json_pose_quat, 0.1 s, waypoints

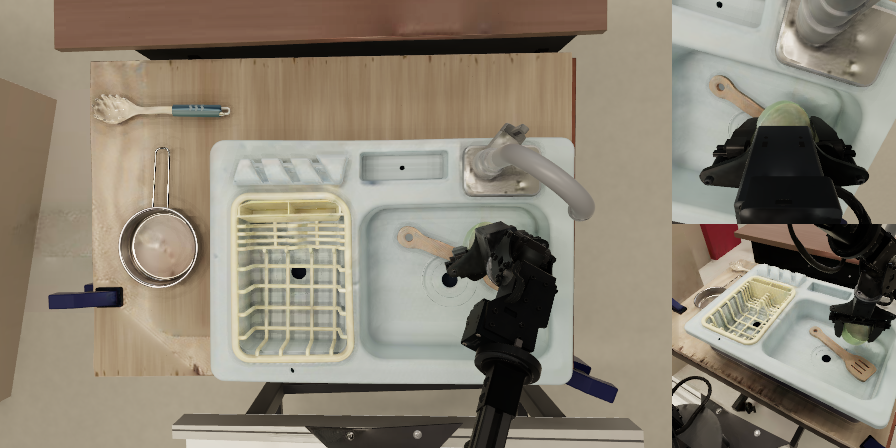R 293 -124 85, 11 5 -99, 23 -97 -2, 48. Camera 347 -15 788, -3 7 -100, -5 -100 -7
{"arm": {"position": [0.293, -0.124, 0.085], "rotation": [0.017, -0.991, -0.117, -0.059], "gripper": 0.048}}

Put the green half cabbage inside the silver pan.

{"arm": {"position": [0.300, -0.117, 0.110], "rotation": [0.004, -0.990, -0.126, -0.068], "gripper": 0.041}}
